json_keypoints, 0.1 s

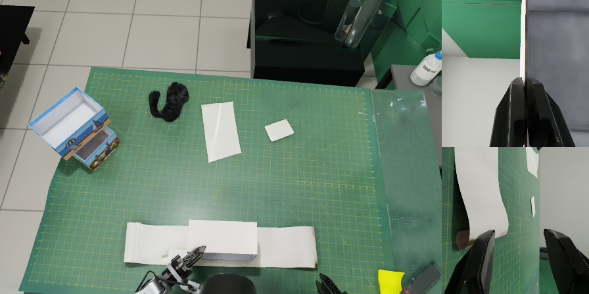R 155 -266 110, 79 53 -32, 37 0 93, 40. L 208 87 155, 71 -71 0, 0 0 -100, 2. Camera 52 38 1151, 44 2 -90, 8 -100 2
{"right": {"points": [60.5, -328.9, 148.1, 144.0, -265.7, 82.2, 166.3, -265.5, 137.9]}, "left": {"points": [122.8, 171.5, 155.8, 207.8, 86.9, 144.3, 207.8, 86.8, 166.4]}}

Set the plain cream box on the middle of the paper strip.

{"right": {"points": [60.7, -329.0, 148.5, 143.9, -265.8, 81.9, 166.6, -265.5, 138.9]}, "left": {"points": [120.7, 171.9, 152.5, 206.5, 88.1, 142.0, 206.6, 88.1, 162.0]}}
